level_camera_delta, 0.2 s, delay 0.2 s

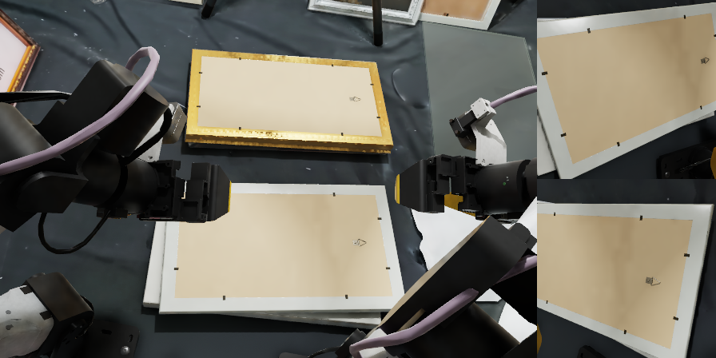R 269 524 300, -47 82 32, 88 44 17, 94. L -48 520 275, 49 82 30, 87 -45 -18, 94. Camera 730, 10 86 51, 99 -11 0

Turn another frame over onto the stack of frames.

R499500490500496498500 L492501501502492503500
